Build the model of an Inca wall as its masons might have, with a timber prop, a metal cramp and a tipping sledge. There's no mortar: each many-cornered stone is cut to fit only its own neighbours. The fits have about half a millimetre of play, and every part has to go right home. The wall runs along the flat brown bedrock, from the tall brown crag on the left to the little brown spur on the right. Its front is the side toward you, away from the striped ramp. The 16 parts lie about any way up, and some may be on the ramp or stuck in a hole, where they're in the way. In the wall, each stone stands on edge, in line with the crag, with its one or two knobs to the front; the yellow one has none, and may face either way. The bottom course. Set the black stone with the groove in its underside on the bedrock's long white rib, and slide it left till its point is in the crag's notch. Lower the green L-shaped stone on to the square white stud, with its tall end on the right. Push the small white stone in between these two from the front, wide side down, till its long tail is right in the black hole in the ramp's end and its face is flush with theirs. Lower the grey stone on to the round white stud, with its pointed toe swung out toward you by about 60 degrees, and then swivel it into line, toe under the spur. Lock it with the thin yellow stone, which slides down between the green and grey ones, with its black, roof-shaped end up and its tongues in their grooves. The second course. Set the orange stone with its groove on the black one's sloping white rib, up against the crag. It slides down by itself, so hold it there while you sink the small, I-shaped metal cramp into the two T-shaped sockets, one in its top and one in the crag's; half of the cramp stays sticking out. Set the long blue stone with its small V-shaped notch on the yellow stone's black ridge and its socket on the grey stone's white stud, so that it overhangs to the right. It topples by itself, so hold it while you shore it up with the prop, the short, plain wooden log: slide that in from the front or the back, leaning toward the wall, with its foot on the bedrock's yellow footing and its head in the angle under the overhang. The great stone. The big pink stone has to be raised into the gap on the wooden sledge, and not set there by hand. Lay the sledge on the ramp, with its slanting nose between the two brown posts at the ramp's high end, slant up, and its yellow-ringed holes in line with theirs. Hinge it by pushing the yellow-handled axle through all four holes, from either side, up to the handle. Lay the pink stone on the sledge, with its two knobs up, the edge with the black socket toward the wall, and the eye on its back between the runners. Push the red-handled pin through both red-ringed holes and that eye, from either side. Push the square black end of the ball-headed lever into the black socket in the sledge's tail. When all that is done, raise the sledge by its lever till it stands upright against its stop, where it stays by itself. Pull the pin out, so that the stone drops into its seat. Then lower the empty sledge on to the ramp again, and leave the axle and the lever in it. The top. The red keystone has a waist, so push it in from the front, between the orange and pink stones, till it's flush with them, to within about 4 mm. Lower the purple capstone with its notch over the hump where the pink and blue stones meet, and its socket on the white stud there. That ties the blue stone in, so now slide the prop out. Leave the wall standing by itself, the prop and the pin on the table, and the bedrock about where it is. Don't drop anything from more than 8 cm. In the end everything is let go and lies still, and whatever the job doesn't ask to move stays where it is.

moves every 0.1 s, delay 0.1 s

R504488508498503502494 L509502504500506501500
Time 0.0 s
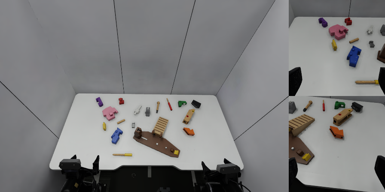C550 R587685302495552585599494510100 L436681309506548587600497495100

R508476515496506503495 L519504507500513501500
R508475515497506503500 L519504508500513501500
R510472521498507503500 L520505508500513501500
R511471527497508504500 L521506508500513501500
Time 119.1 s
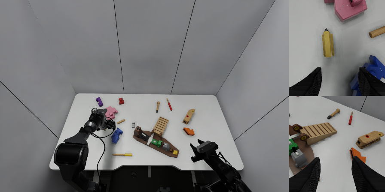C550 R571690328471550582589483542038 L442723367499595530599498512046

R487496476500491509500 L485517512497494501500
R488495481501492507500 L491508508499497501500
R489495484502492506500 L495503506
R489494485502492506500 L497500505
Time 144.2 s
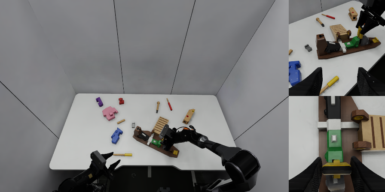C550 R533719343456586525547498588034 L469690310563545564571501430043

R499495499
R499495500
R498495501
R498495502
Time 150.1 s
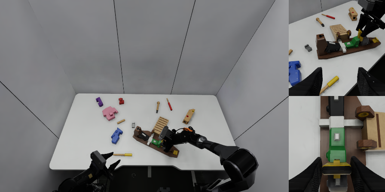C550 R533723342456586524546499589034 L469690310563545564571501430043

R500511500
R500509500
R500509501
R500510500
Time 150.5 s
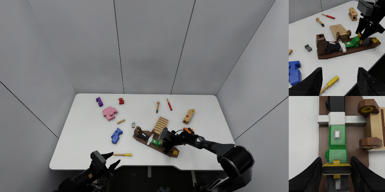C550 R533727342456586524546499589034 L469690310563545564571501430043

R500507500
R500506501
R500507501
R500508501
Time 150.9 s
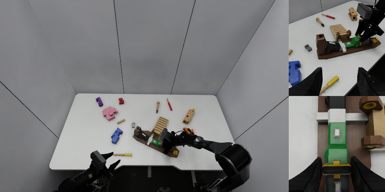C550 R533729342456586524545499589034 L469690310563545564571501430043

R500507501
R500504501
R500502501
R500502500
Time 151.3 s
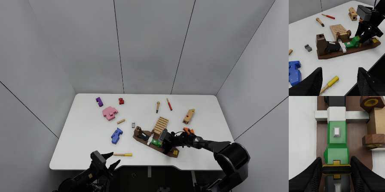C550 R533731342455586524546499589034 L469690310563545564571501430043

R500502500
R500502500
R500502501
R500502501
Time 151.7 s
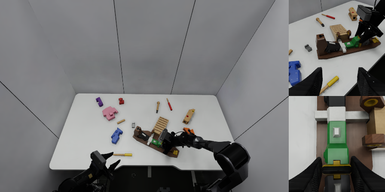C550 R533731342455586524546500589034 L469690310563545564571501430043

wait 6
R500502501500499500534
R500502501500499500534
R500501500500500500527
R500496502501501501507
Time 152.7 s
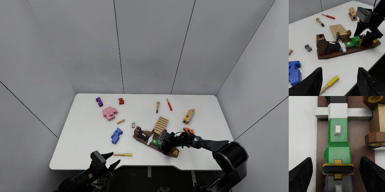C550 R533733341456587522545500589062 L469690310563545564571501430043

R499495502
R499495502
R499495502
R506484498
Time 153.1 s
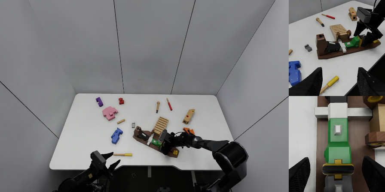C550 R533733342455587522545500589066 L469690310563545564571501430043

R512473495
R514461495500498499500
R512456494498496497500
R513471502496491491500
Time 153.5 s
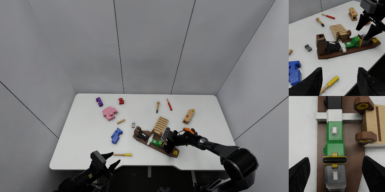C550 R536725341455586525546498589066 L469690310563545564571501430043

R516488511496488485500
R522503516496486481500
R525513518495487480500
R530516520494488479500
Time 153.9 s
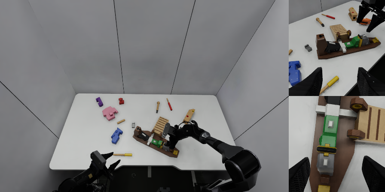C550 R541718344465592516532496595066 L469690310563545564571501430043

R533516521494488478500
R537514522494489477500
R540513523494490477500
R529509515496494484500
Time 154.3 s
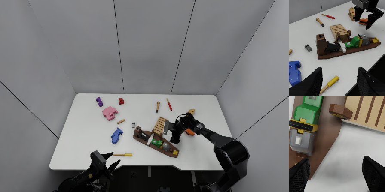C550 R550722352486599508518495598066 L469690310563545564571501430043

R530507515496495484500
R533507518496495482500
R529506515496496485500
R532505515496497484500
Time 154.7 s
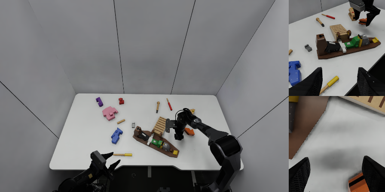C550 R560724357503600503511496599066 L469690310563545564571501430043

R532503515496497484500
R532502516496497484500
R524501511497499488500
R520501509497499490500
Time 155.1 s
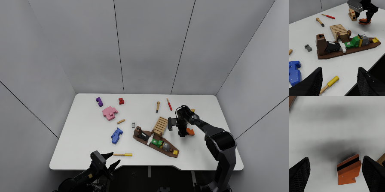C550 R568725362518598500507498600066 L469690310563545564571501430043

R519500508498500491500
R518500508498500491500
R517500507498500492500
R515500506498500493500
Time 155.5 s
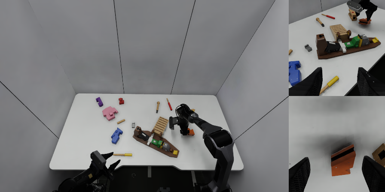C550 R573725365525597499505500600066 L469690310563545564571501430043

R514500505498500493500
R514500505498500493500
R514500505498500494500
R512499504499500494500
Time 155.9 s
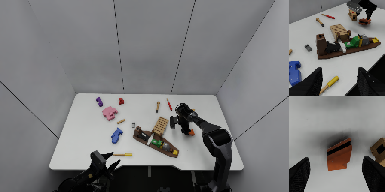C550 R576726366530595498505500600066 L469690310563545564571501430043

R510499503499501496500
R507499502499501497500
R505500501
R505500500
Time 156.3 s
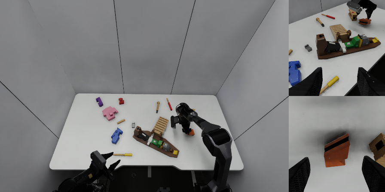C550 R577725367532595498505500600066 L469690310563545564571501430043

R505500500
R504500500
R503500501
hold
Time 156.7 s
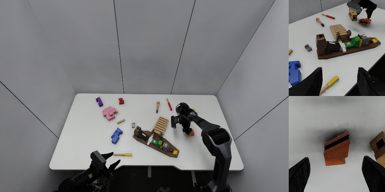C550 R578725367534594497505501600066 L469690310563545564571501430043

hold
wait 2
R504510498498501499500
R508520497497501499500
R507519498
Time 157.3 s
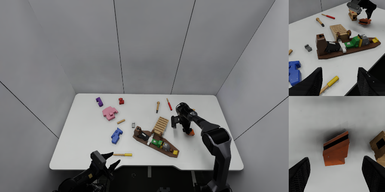C550 R579726367534594497505501600066 L469690310563545564571501430043

R506520498
R505519500
R504519501
R502515502
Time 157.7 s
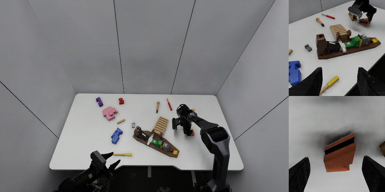C550 R582732366536593493507505600066 L469690310563545564571501430043

R501513502
R501512501
R502512501
R502512501
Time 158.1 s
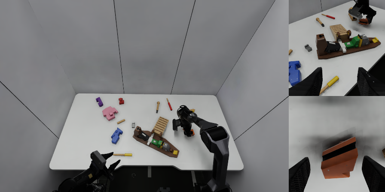C550 R583735366536593493507505600066 L469690310563545564571501430043

R501512501
R501513500
R500510500
R499507501
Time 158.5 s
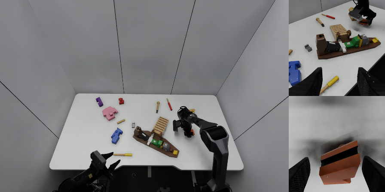C550 R584738366536593493507505600066 L469690310563545564571501430043

R499505501
R498504501
R498504501
R498504501
R499503501
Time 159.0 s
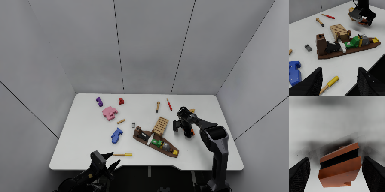C550 R584739366535593494506504600066 L469690310563545564571501430043

hold
hold
hold
hold
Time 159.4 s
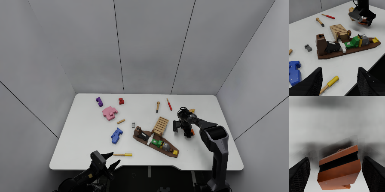C550 R584740366535594495506503600066 L469690310563545564571501430043

R500500500499500500460
R500500500500500500460
R500500500500500500460
R500499500500500500460
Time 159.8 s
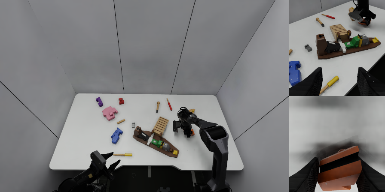C550 R584740366535594494506504600042 L469690310563545564571501430043

R500499500500500500460
R500499500500500500460
R500493500
R500487500
R500481500
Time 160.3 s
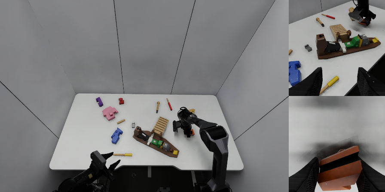C550 R584740366535594494506504600042 L469690310563545564571501430043

R499476500
R499480501
R498487501
R498492501
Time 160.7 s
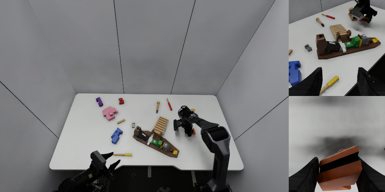C550 R584735366536593494506504600042 L469690310563545564571501430043

R498493502
R498493502
R498493501
R498494501
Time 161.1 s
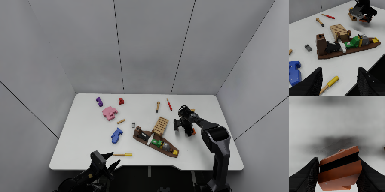C550 R584735366535593494506504600042 L469690310563545564571501430043

R499496501
R499498501
hold
hold
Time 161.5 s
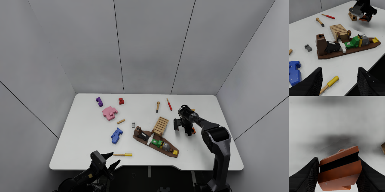C550 R584734366535594494506504600042 L469690310563545564571501430044

hold
R485497497504500504490
R470493495509501509490
R472495495508501509490
R467496494509502511490
R464495492510502513490
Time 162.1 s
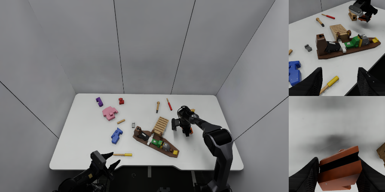C550 R577731365528596501507497600042 L469690310563545564571501430043

R467496492510502512490
R464494491510502513490
R461492490511503515490
R466493490509503513490
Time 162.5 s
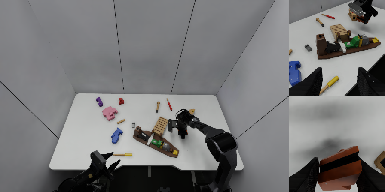C550 R567728362516598510509488599042 L469690310563545564571501430043

R465491489509504515490
R464489487510504516490
R469490489509503514490
R468489487508504515490
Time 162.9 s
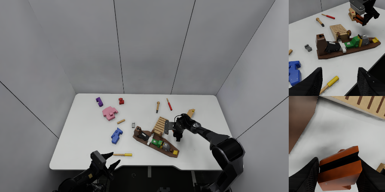C550 R557724359503598519514481597042 L469690310563545564571501430044

R466487484509505517490
R472490487507504515490
R472487485507505516490
R470484483507505518490
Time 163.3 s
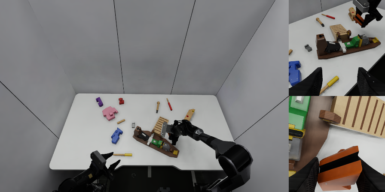C550 R547720353487595529521474594042 L469690310563545564571501430044

R477488487506505515490
R475486485506505517490
R473484482506506519490
R470483479506508523490
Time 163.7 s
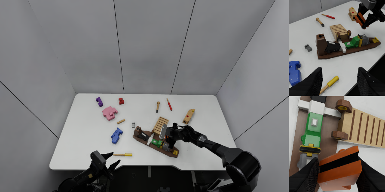C550 R539715347473590536530472591042 L469690310563545564571501430044

R468483479505509524490
R469486481504510525490
R469488482502510525490
R475492487500509521490
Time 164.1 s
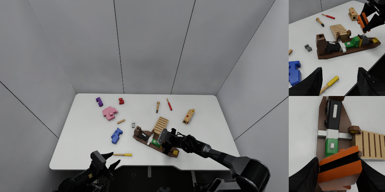C550 R529710340456579543543477587042 L469690310563545564571501430044

R480496490499508516490
R482493496501508515490
R482490501503508516490
R480497497500511517490
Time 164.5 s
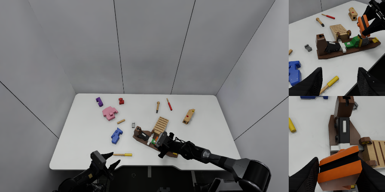C550 R523709336446571546553486584042 L469690310563545564571501430044

R478507491496513517490
R478519490493515516490
R478525494493517515490
R480530497495520515490
